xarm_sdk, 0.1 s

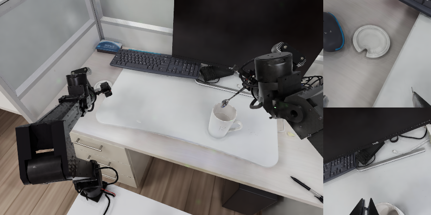R 349 -94 348, 85 12 -51, -9 -92 -38, 6. L 316 462 115, 70 31 -64, 55 -81 22, 88. Camera -125 8 754, 57 21 -79, 34 -94 0
right.set_servo_cartesian([348.7, -93.6, 347.6, -142.9, -50.7, -36.2])
right.set_gripper_position(59)
left.set_servo_cartesian([315.9, 462.1, 115.3, 161.0, -47.4, 48.5])
left.set_gripper_position(850)

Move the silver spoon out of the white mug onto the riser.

right.set_servo_cartesian([362.4, -116.0, 337.6, -144.3, -29.3, -46.4])
right.set_gripper_position(0)
left.set_servo_cartesian([340.8, 525.9, 97.8, 167.4, -33.9, 56.3])
